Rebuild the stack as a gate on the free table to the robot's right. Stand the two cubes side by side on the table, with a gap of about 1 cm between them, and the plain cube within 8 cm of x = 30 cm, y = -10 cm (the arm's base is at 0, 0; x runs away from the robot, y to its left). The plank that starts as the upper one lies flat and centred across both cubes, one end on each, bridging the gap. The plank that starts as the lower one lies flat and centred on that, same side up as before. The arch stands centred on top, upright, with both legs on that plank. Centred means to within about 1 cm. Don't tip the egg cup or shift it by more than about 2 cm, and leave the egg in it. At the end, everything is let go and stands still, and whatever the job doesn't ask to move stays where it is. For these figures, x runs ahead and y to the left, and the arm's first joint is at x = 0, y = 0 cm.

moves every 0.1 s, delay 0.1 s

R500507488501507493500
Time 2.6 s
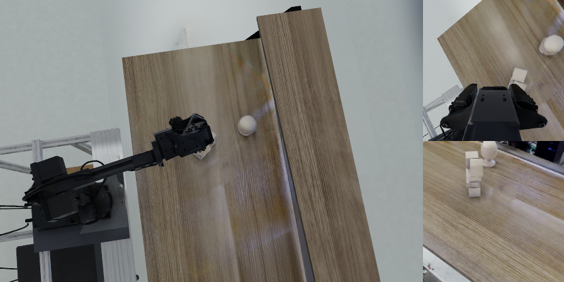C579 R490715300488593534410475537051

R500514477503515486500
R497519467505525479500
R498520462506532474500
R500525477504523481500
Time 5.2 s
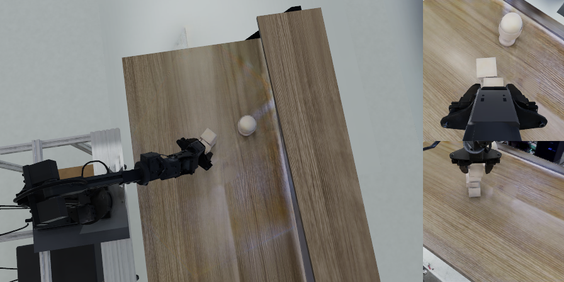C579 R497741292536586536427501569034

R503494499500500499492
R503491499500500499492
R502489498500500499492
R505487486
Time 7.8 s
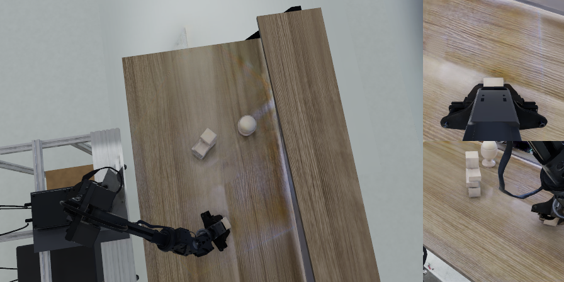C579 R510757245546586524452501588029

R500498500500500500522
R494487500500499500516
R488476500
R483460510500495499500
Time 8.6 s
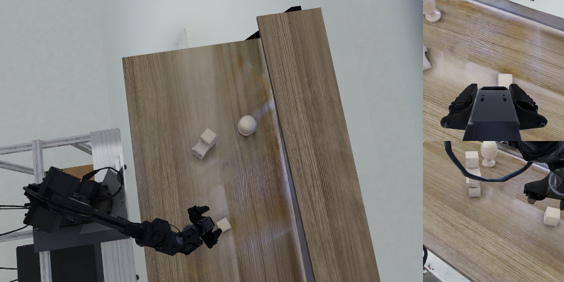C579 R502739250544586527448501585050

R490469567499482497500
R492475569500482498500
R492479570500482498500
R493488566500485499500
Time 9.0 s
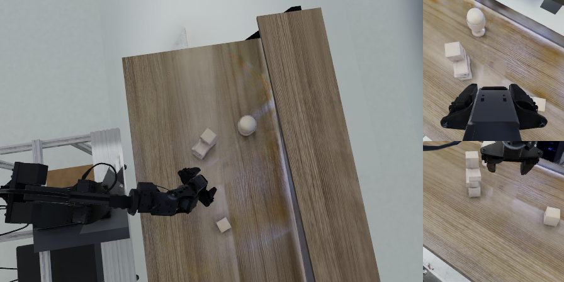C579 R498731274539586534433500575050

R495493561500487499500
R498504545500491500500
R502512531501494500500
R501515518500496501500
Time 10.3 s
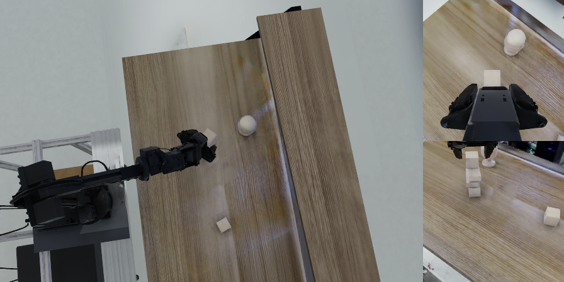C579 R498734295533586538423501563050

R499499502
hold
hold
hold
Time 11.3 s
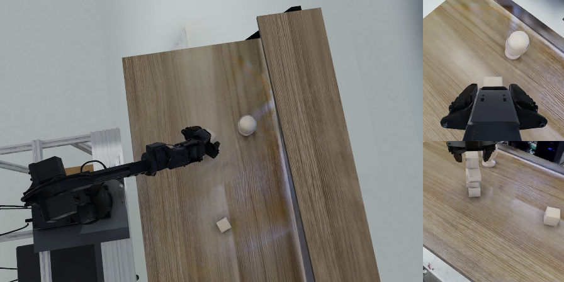C579 R500739299534586539423501564050

R503505503
R502502501500499499470
R502501501501500499470
R501499500500500500482
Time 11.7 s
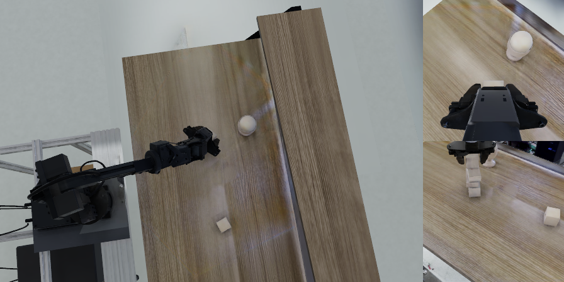C579 R501741300533586539422501563034

R500498498499500500491
R500495498500500500491
R501492498500501500491
R492491487
R483489477498500501490
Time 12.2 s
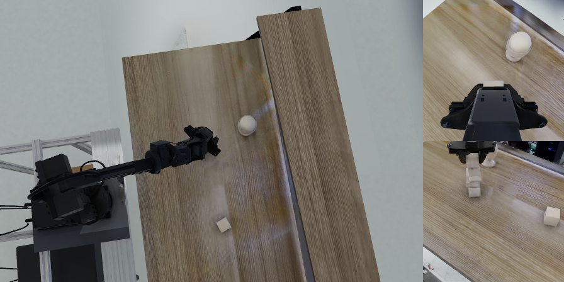C579 R501740300534585540423501564030

R487488459500505500490
R493493443500509501490
R501496432501515501490
R504499430501517500490
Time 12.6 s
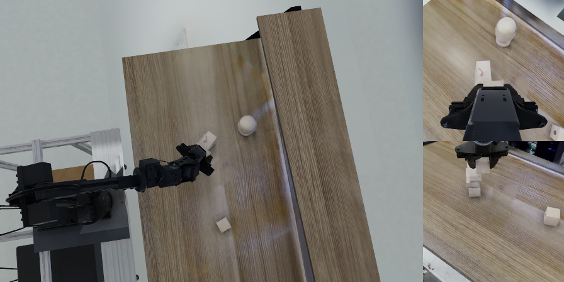C579 R498736285536585537426503567030

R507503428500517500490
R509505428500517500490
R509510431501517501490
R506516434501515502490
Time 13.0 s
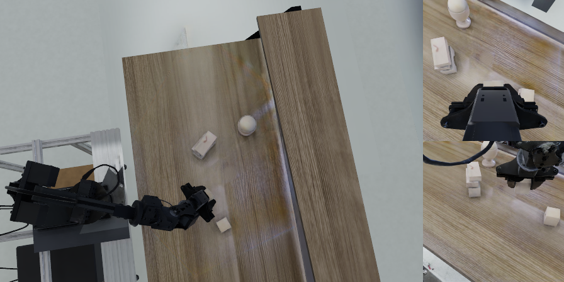C579 R501737259544585529440504580030

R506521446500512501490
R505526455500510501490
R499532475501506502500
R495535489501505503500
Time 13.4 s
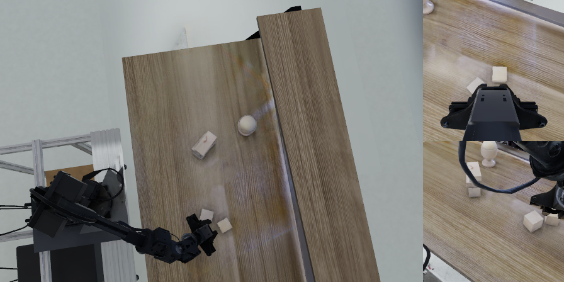C579 R503745242546585525450502586019

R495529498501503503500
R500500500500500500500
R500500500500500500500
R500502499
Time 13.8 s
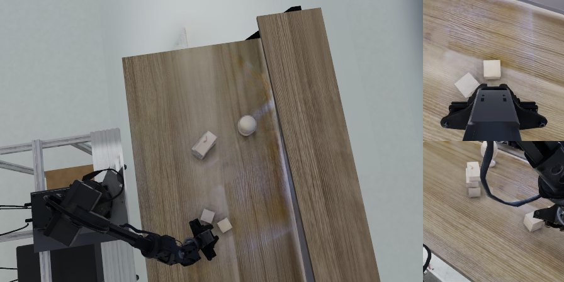C579 R504752240548585523453502588019

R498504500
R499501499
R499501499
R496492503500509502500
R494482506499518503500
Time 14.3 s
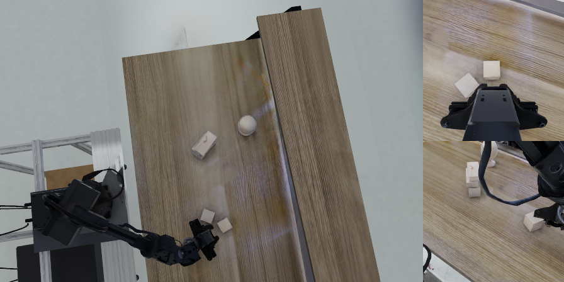C579 R504751239548585522456502590019

R493483510498521503531
R494486514498521503531
R493494515499520504520
R494496514499518503500
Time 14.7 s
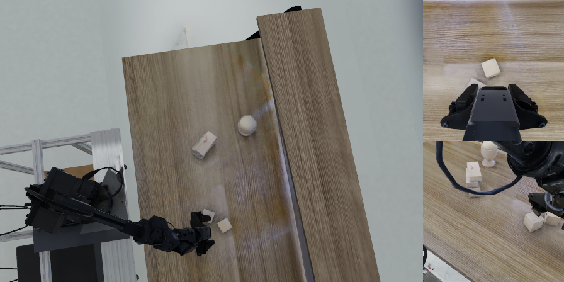C579 R501746242546588506489499599048

R493498514500516503500
R493500514500516503500
R493501514499517503500
R491503515499516504500
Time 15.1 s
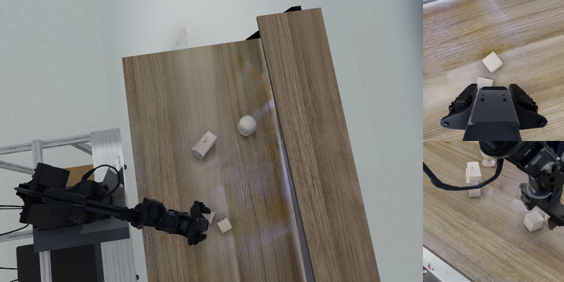C579 R498746246541591493519499598050

R492508516500510505500
R493513517500506505500
R498508507499504503500
R502501498499501500500
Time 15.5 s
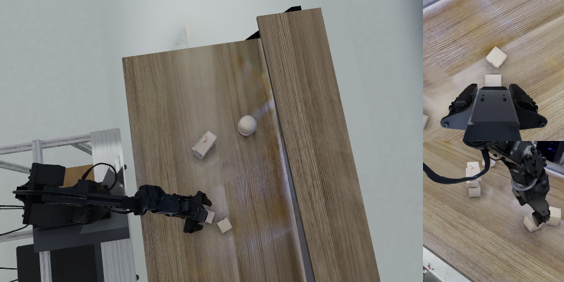C579 R498748251539591486535499594050

R502499495
R500500496
R499500498
R499500498
R499500497
R499501498
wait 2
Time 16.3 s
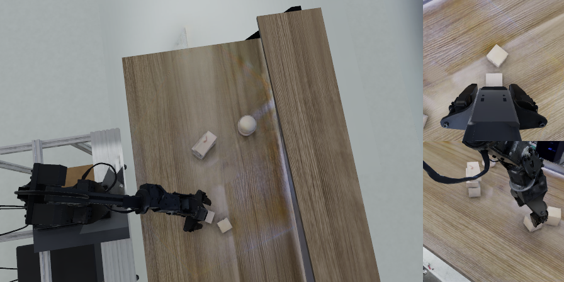C579 R498748252538591486535500594050

hold
R501512497500501501500
R503522495499501502500
R504524496
R505519498
R506509498500500499500
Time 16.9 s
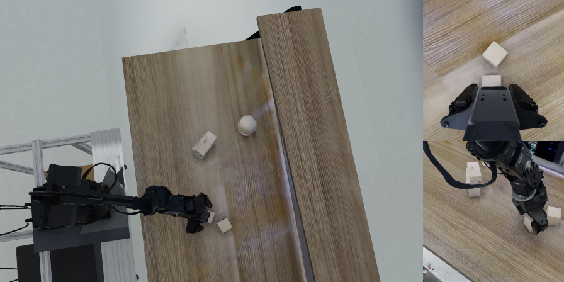C579 R498755250535593485535502594050

R505504498
R504500499500500498470
R504499500500499498470
R503497500500500499482
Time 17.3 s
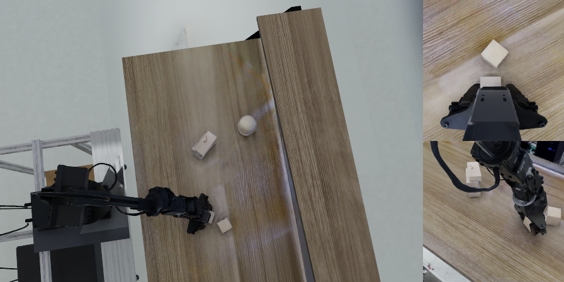C579 R499757250534593485536502593034

R502497500500501499492
R502494501500500499492
R501491501500500499492
R492487499501497500490
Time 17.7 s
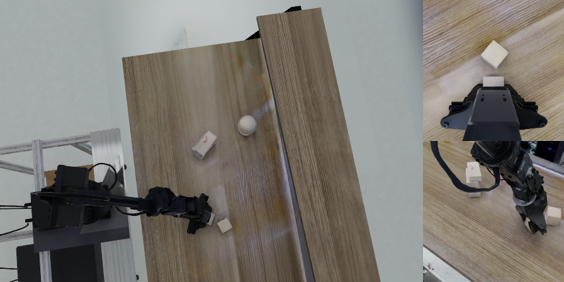C579 R499757250535593485536502593029

R482484497501493501490
R489482491500488498490
R500482488500483497490
R505489486501482498490
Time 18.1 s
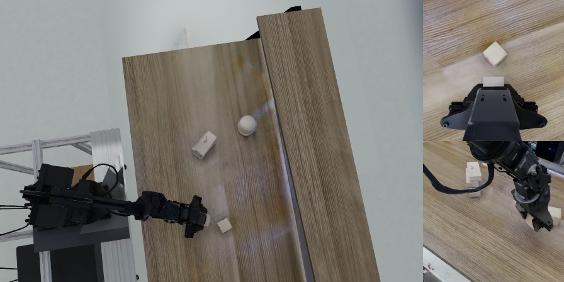C579 R497752249537592489522503598029

R505495486501480500490
R509496484500476499490
R512496484501473499490
R513504483501471500490
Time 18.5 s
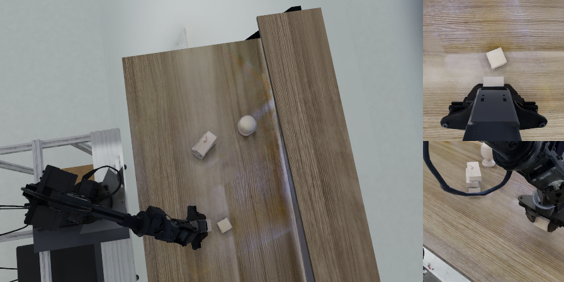C579 R498749244538592504482503598029

R515511482501470500490
R507520488501484501490
R499525495501497502490
R497519499
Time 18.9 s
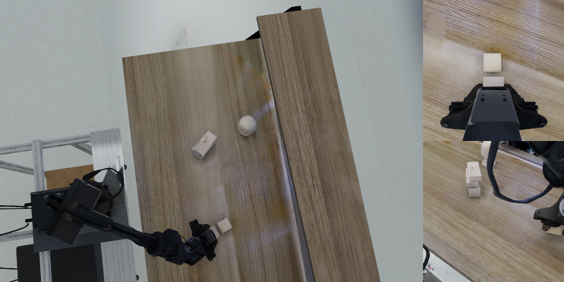C579 R502753239534592517451502587029

R499512499
R498507501
R499503501
hold
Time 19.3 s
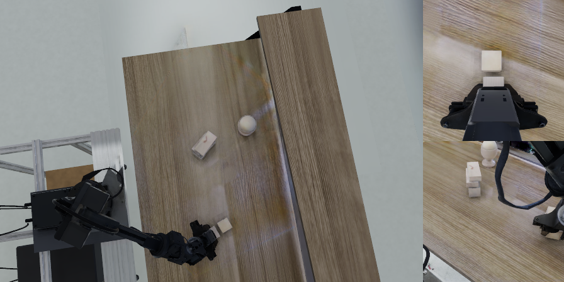C579 R502757238534592518450501587029

hold
R500500500500501500522
R499499499500501501522
R501484500499499500516
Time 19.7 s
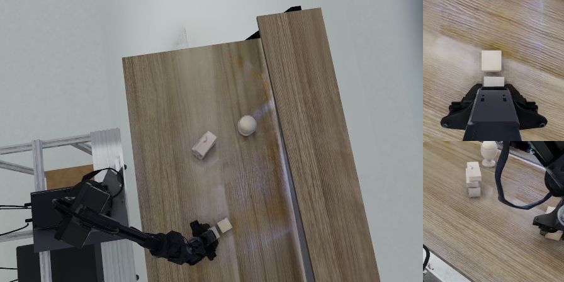C579 R502757238534592518450502587041

R504469501
R503456514500495497500
R502448527500491495500
R496456545501488495500
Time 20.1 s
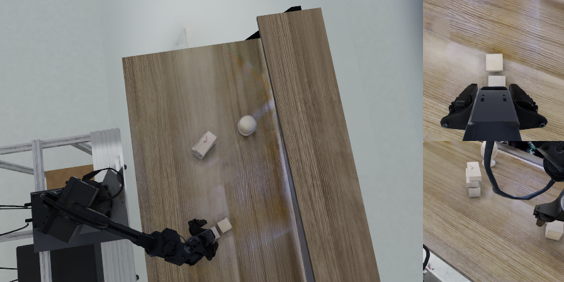C579 R501748241533592520451499587050

R492467558503485496500
R491478566504484496500
R492484567504484495500
R492488568503483495500
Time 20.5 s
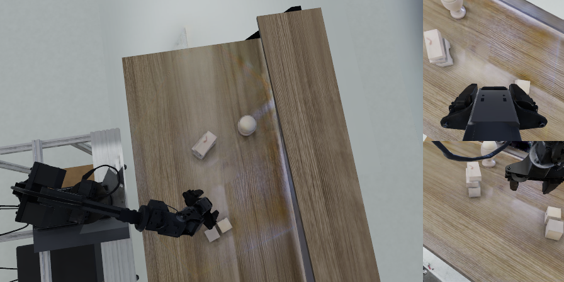C579 R500735261534590528436501577050

R491492569504484496500
R494497563503486496500
R497501556502488497500
R501509540501492498500
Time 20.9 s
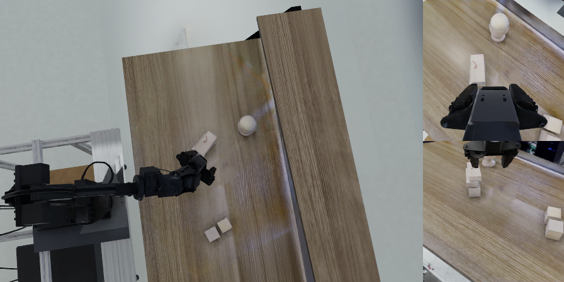C579 R498733282533587537424501565050

R503515528500495499500
R503515516
R501512510
R501506505
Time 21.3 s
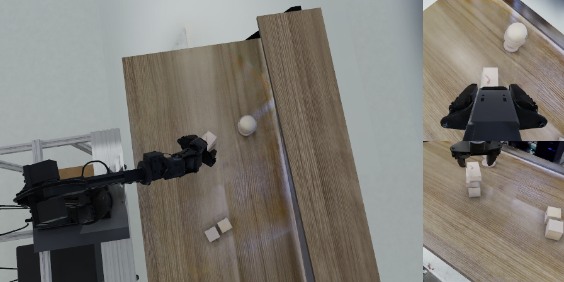C579 R498738293532586539421502561050

R500501503
R500499502
R500499503
R500499503
R500499502
hold
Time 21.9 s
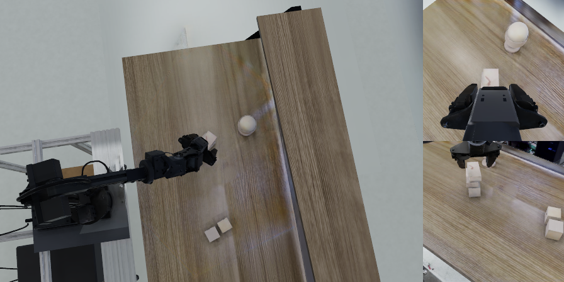C579 R498739294532586540421501561050

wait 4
R501509503
R502518506500501501500
R501520507499500503500
R500517506
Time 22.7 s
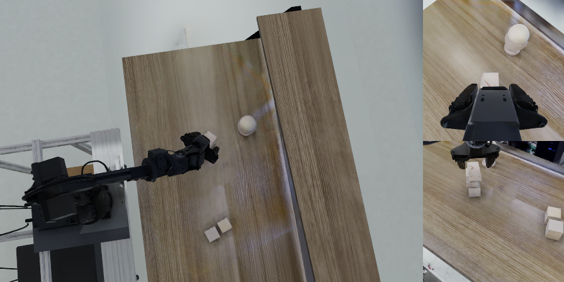C579 R500742296533586540421502561050

R500511503
R500505502
R500502501500500500470
R501501500500500500470
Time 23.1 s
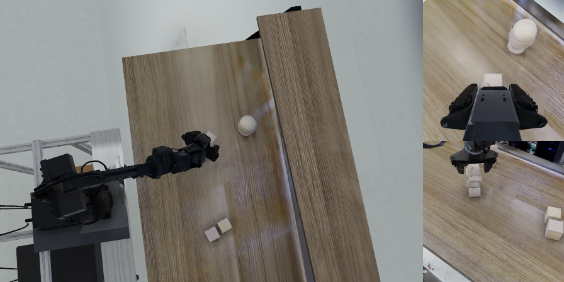C579 R500746297531586540420501560044

R502497500500500499482
R503494500500500498492
R503492498500500499492
R502490498500500500492
R498490486
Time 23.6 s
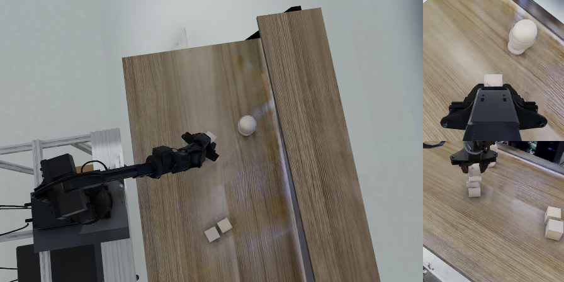C579 R500746298531586540421501561029

R495488475499501501490
R501489457500506500490
R507491444501510499490
R512497433501514500490
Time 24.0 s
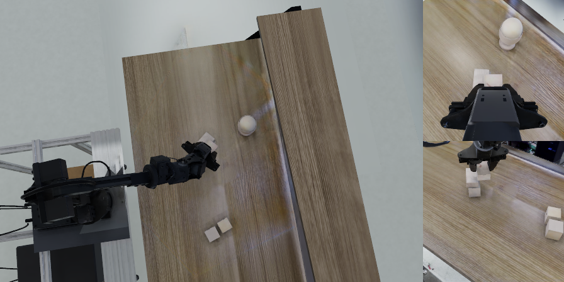C579 R501741288533586539421503562029

R515499430501516500490
R514502429501516500490
R512505430501516501490
R511507437501514501490
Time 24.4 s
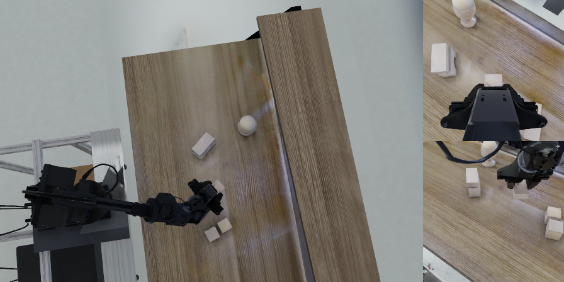C579 R505742263540586533433503574029

R509508444501511501490
R506513459500508501490
R504516469499506500490
R499517485500503501490
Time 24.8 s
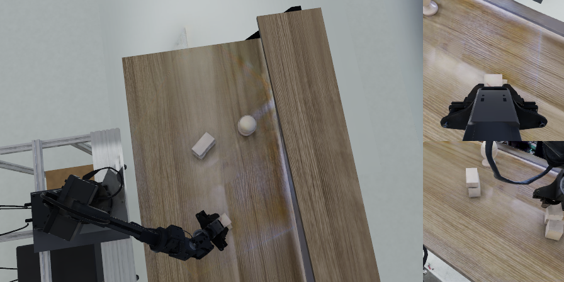C579 R508746245542586529441502581029

R496515493501502502490
R496509497
R498503497
R500500496
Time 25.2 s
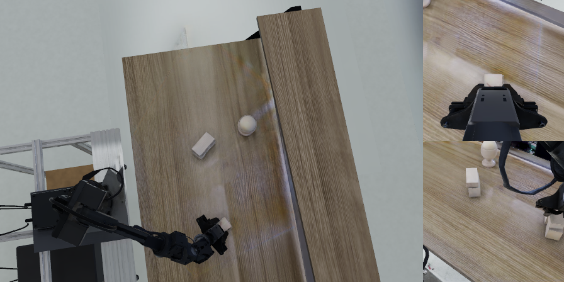C579 R508750243542586529442501581029

R499500496
R499500496
R500500497
R500500498
hold
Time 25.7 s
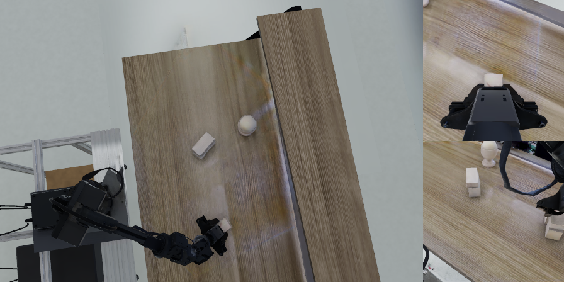C579 R508750243542586529443501582029

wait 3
R500499500500500500523
R500498500500500501523
R500483504499499500516
R501468508499497499500
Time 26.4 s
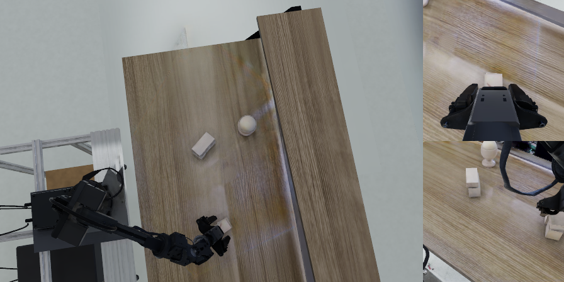C579 R508750242542586528444500583049

R493464528499494499500
R485466546500492499500
R480476563500488499500
R479485569499487499500
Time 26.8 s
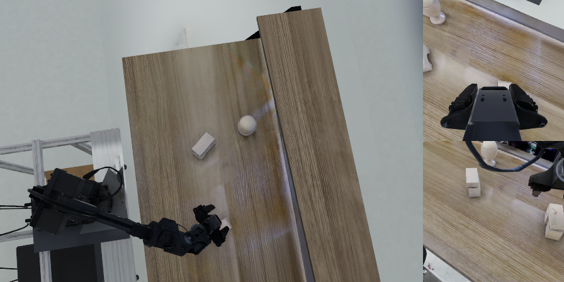C579 R506738252543586529442501581050

R479493571499486499500
R479497572499485499500
R480504567499486500500
R481510562499487500500
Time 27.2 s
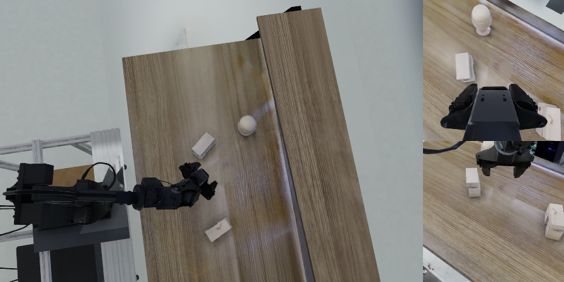C579 R499735275538586534433500574050

R489515545500491501500
R495519532500494501500
R500518518500497501500
R499514512
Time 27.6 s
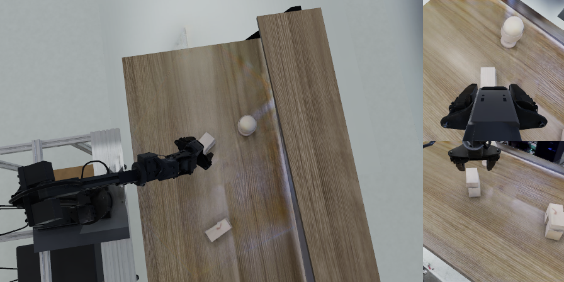C579 R496739292536585537425503566050

R501506506
R501501505
R500499504
R498500503
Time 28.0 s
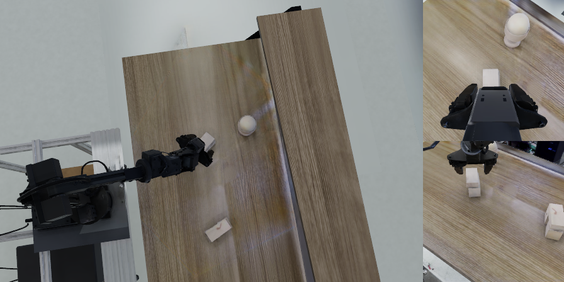C579 R497743294534586538425501566050

R498500503
R498500502
R498500502
R498500503
R499500502
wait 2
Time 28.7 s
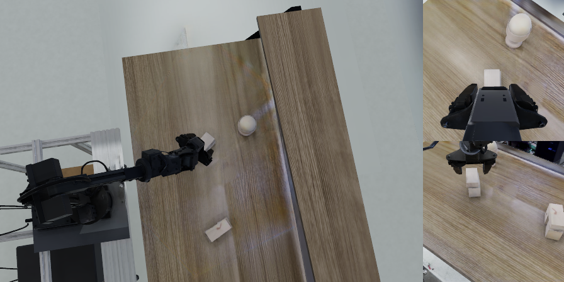C579 R496743295534586538424501566050

hold
R502508503
R504517506
R503519506
R502516505
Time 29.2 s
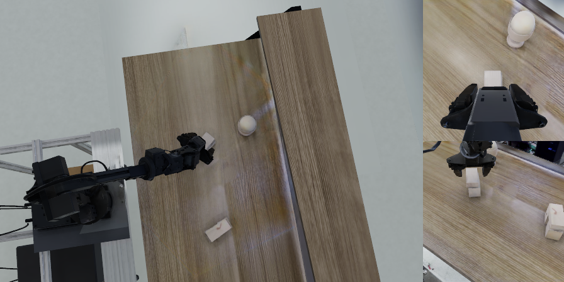C579 R497747296534586538424501565050

R501509503
R501505501
R501501500500501499470
R501501500500501499470
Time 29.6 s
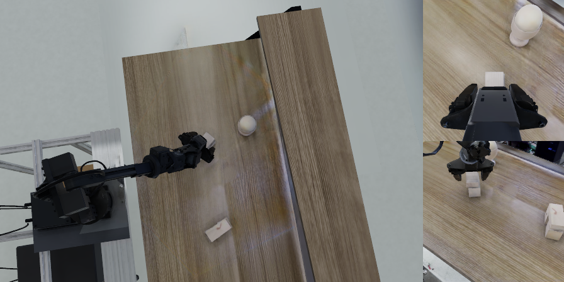C579 R497750297532587538424500565050

R501498500500500499482
R501496500500500499492
R501493499500500499492
R502489499500500499492
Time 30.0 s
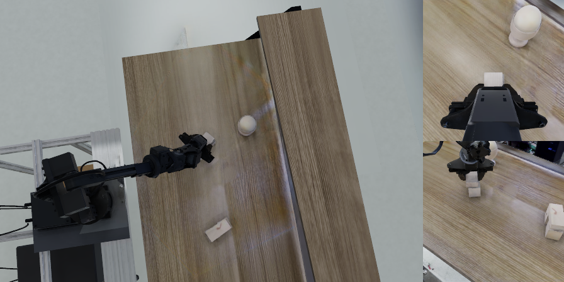C579 R498750297533586538424500566029

R499487487
R496484476500500500490
R502483458500505500490
R511483444501509499490
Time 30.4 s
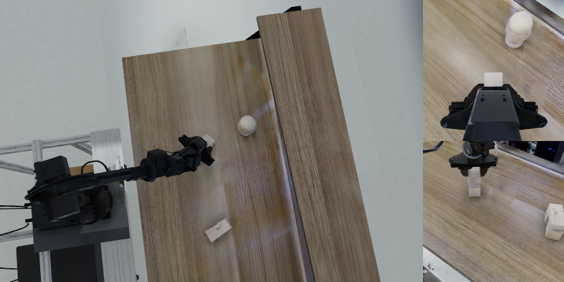C579 R498745293534586539424501565029

R515488434501512499490
R517491431501514499490
R516493430501514500490
R516493430500514499490
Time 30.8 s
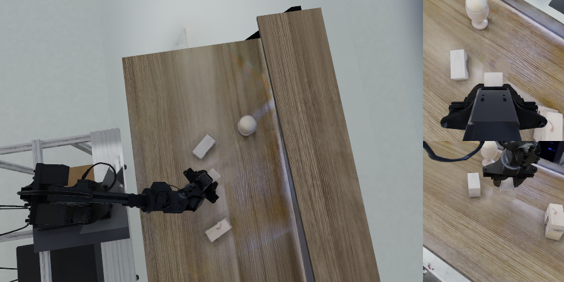C579 R502742270538586534431502573029

R513499436500512500490
R511501443501510500490
R508508457501507500490
R505513468500506500490
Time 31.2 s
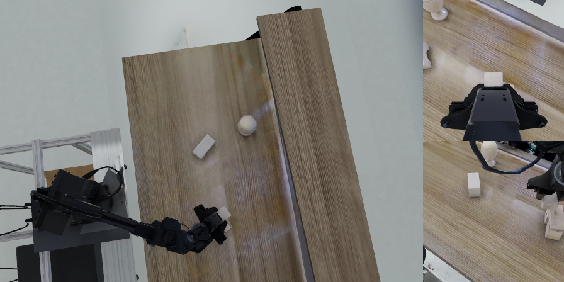C579 R508741248542586528441503581029

R500515484500504501490
R497514494501502501490
R497508498
R498503497
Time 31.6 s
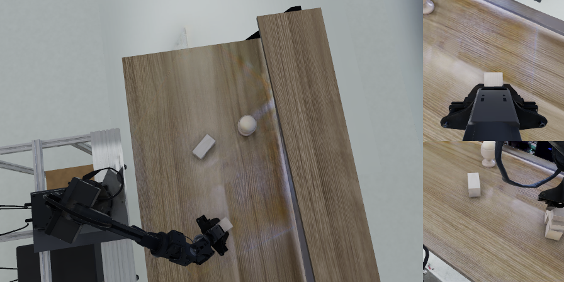C579 R509745243542586529442501581029

R499501496
R499501497
R499501497
R499500497
R499500498
hold
